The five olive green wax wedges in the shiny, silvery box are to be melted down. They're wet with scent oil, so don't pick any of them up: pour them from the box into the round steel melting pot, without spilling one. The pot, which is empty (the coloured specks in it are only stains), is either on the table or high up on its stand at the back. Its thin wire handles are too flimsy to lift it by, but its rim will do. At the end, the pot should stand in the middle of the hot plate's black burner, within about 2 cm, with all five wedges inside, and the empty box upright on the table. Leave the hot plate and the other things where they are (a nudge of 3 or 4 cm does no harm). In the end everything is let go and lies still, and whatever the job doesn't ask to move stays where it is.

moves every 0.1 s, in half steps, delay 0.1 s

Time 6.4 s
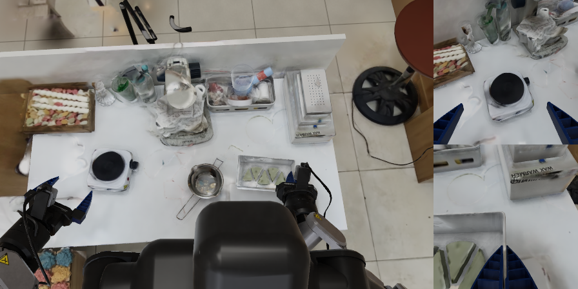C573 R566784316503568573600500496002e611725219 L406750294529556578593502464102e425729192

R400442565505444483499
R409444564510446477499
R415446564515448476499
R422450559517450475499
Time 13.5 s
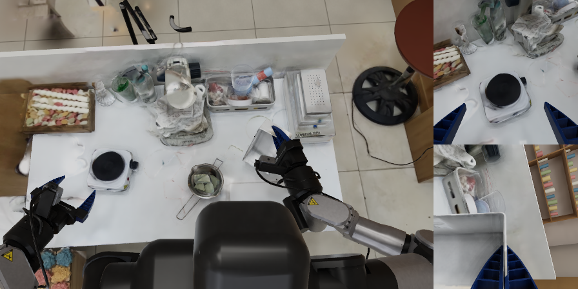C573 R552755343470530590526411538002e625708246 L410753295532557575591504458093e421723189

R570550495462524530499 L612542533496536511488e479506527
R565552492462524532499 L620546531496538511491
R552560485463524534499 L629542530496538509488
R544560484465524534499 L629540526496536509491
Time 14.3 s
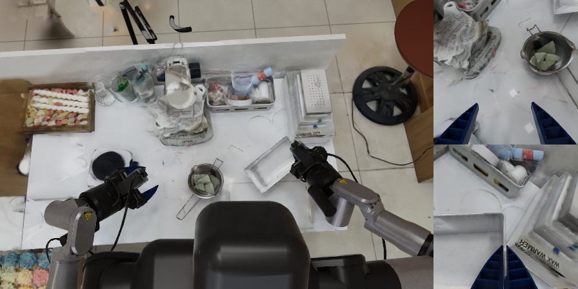C573 R571782337473562573578469555002e628701244 L458771305553569548557512419063e416732207

R497588481474520542499 L632540482497538508488
R495590485476520540499 L629544473496538509491e506522568
R497572493485514526499 L616542465494536509488e502514564
R498556498494506511499 L601542458494536509491
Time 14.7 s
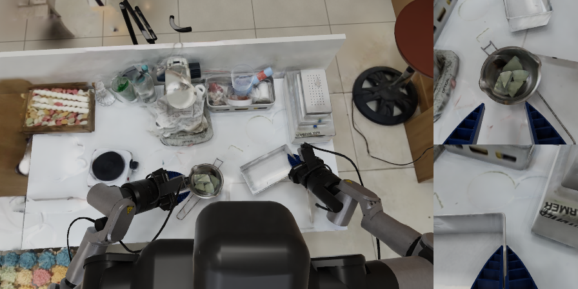C573 R571800333464566566589503546002e625708244 L484780301559575531533513406047e419738220

R498532502497502506499 L571530468497526508487
R500516502 L547518478499516504491
R502506502 L520510490500508502500e489494516
R502504500 L507504493e484492511
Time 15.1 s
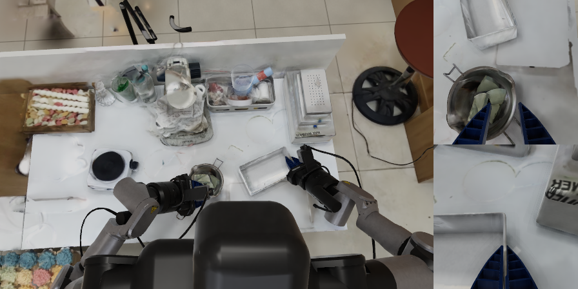C573 R570806333462566565589508544002e623712245 L497785296559578520517513402033e421740227

hold
L501502496
hold
hold
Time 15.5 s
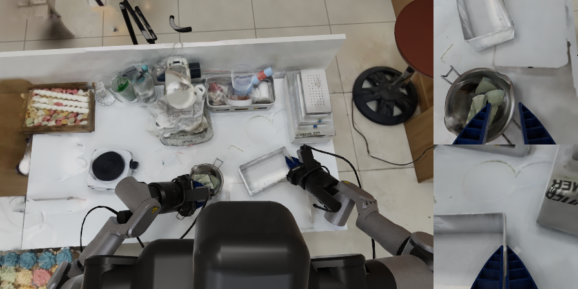C573 R570806333462566565589508544002e622713245 L497785296559578520516513402033e420740229

hold
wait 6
R502502500500500498531 L508522503
R502502500500500498531 L513546506
R503490494500500500521 L517558507
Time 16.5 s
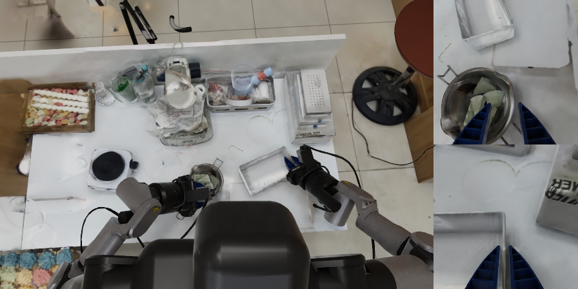C573 R570806333463566565589507544019e623712245 L498789296559578519516512402033e421740229

R506478491 L519560508500498498500
R513450484 L515544505
R517430475 L510528500
R520418469 L506512503500502500467
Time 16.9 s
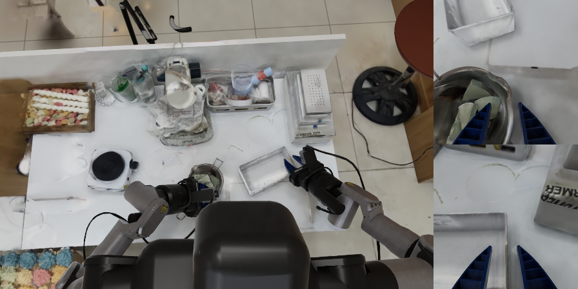C573 R572800330462566565589507544031e626707242 L501799297560578520517512402033e424742228

R520414467 L502504502500502500467
R517432475 L502498502500500500483
R512452480
R508476489
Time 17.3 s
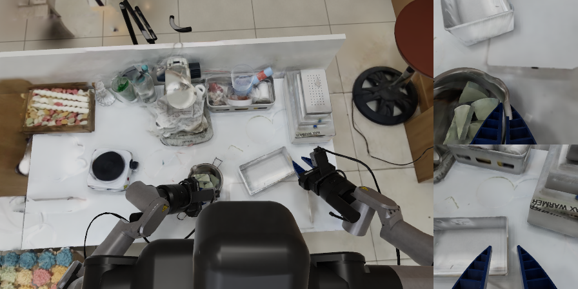C573 R575785325462566565589508544031e631694237 L502800297560578519517512402004e425742228

R502492498 L502500502
L502490502
L500480500
L500464502
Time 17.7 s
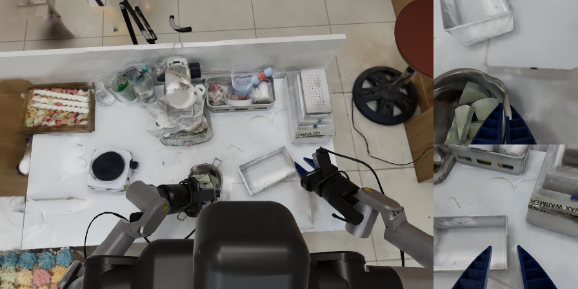C573 R576783324463566565590507544031e632692236 L502799297560578519517511402004e425742229

L499454504
L501458506
L501468506
L499484504
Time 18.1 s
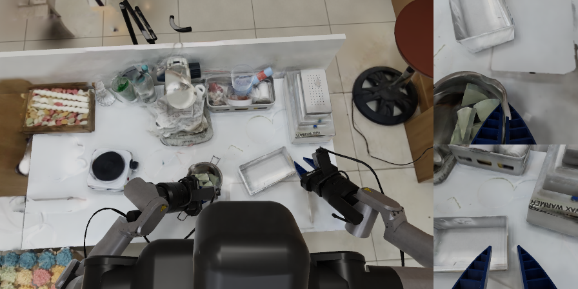C573 R575783324463566565589507544031e632692236 L502792297559578519517511402003e424742230

L499492504e491494506
L500496502e491496506
L502496500
L504496501
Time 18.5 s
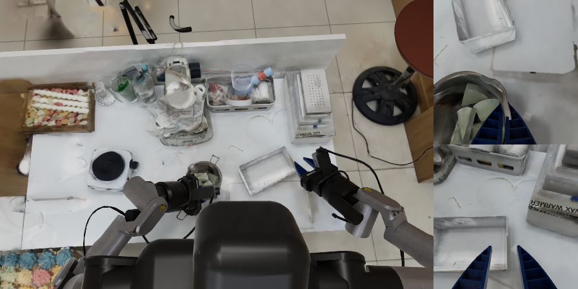C573 R576783324463566565589507544031e632691236 L501791297559578519517511402003e423741231

L502496502
L502498502
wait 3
L483494503504498501498
L466486506506498503498
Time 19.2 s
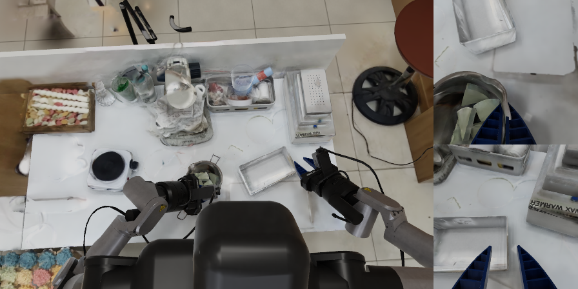C573 R576783324463566565589507544031e632691236 L501790297560578520517512402003e422740230

L429474511506494503498
L401464516508490503498
L380466520506488503498
L376466520502488502498
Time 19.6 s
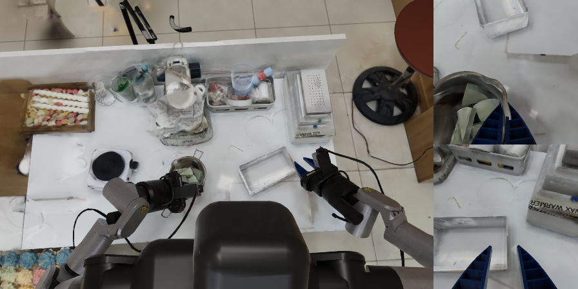C573 R576783324463566565589507544031e632691236 L486784300558578526521516404003e413735226

L367472524502486502498
L367476524502488502498
L364484521500486502498
L366486522500486502498
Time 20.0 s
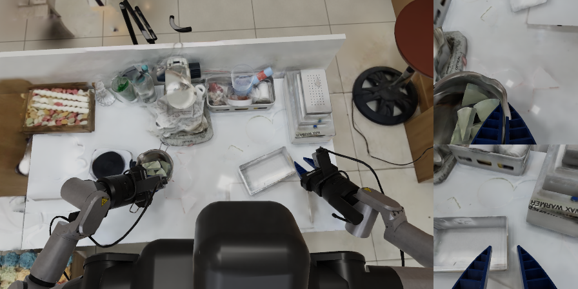C573 R576783324463566565589507544031e632691236 L460778304555577531529517406003e402724220

L366492522500486502498
L366494522500486502498
L383506519498486502498
L401516516498488500498
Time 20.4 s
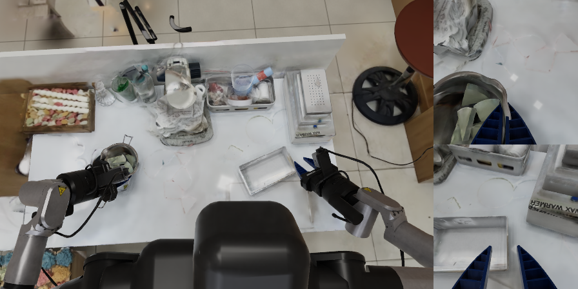C573 R576783324463566565589507544031e632691236 L434777308552578536537518409003e398717218

L441524509500494500498
L471528505
L492522501
L498514500
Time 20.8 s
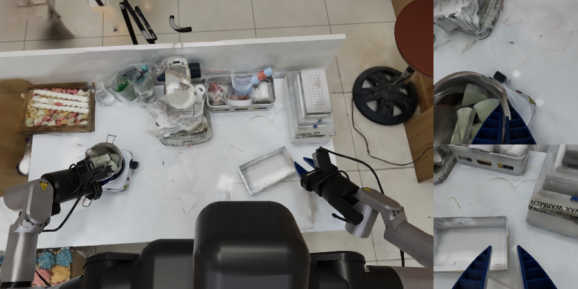C573 R576783324463566565589507544031e632691236 L423781310550578538540517410003e398717220

L500506502
hold
hold
hold
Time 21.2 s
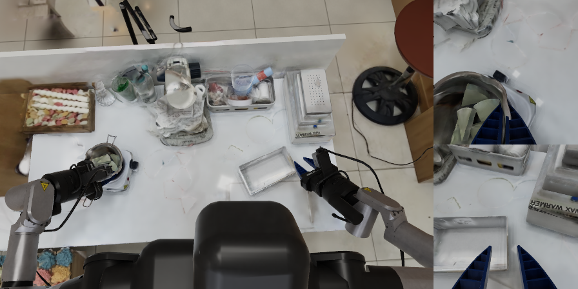C573 R576783324463566565589507544031e632691236 L423782310550578538540517410003e398718220

L498500500500500500530
L498500500500500500530
L498500498500500500520
hold
hold
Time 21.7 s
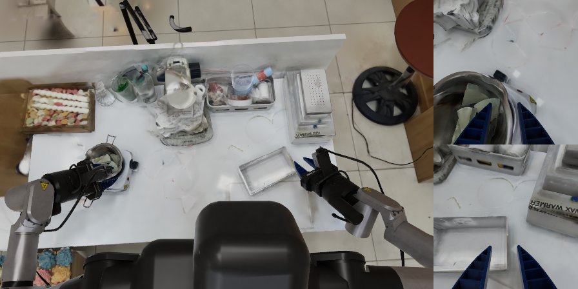C573 R576783324463566565589507544031e632691236 L423782310550578538540518410031e398718220

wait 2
L496488497
L495476495
L485450491
L479430484
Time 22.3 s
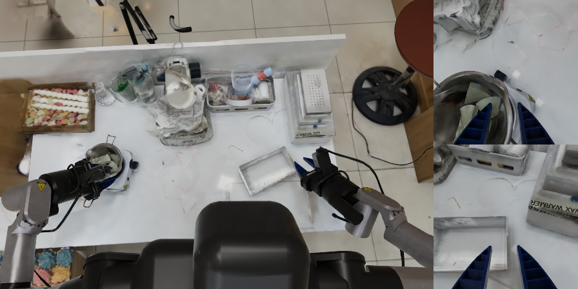C573 R576783324463566565589507544031e632691236 L422778309551578538540517410031e397716219

L473416483
L473412481
L478430486e476442485
L483452491e480446488
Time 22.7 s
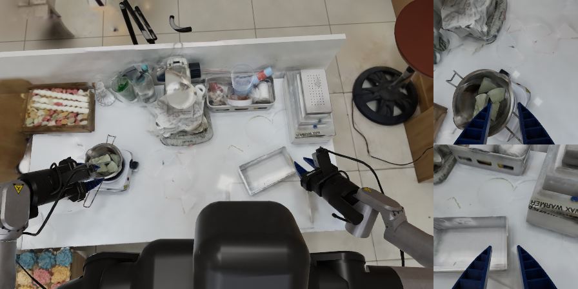C573 R576783324463566565589507544031e632691236 L418762306551577538540517410031e394708215

L489480492
L496494497
hold
hold
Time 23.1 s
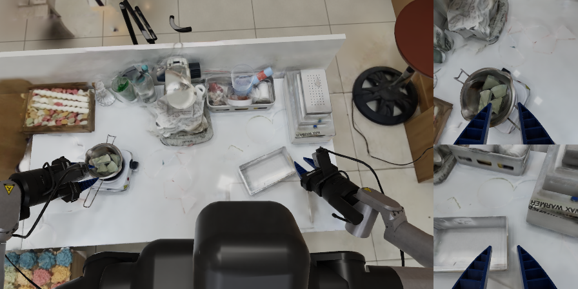C573 R576783324463566565589507544031e632691236 L416757305550578538541518410031e391703214

hold
hold
hold
hold
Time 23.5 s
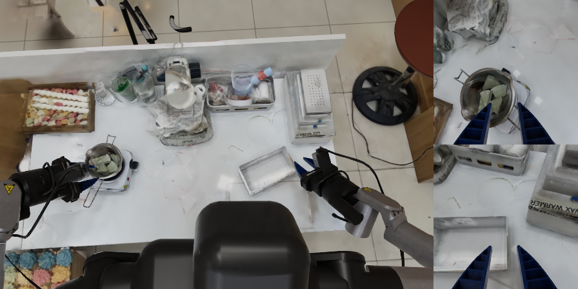C573 R576783324463566565589507544031e632691236 L416757305550578538540518410031e391702214

hold
hold
hold
hold
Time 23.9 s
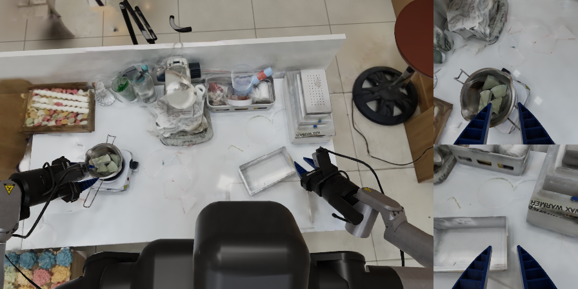C573 R576783324463566565589507544031e632691236 L416757305550578538540518410031e391702214

hold
hold
hold
hold
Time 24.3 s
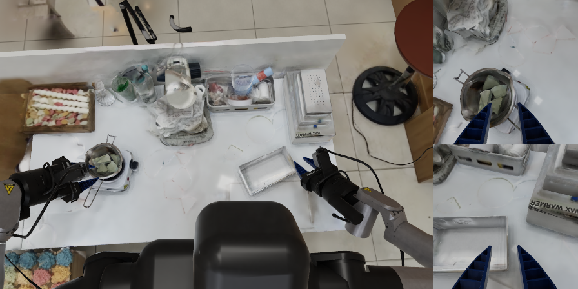C573 R576783324463566565589507544031e632691236 L416757305550578538540518410031e391702214

done
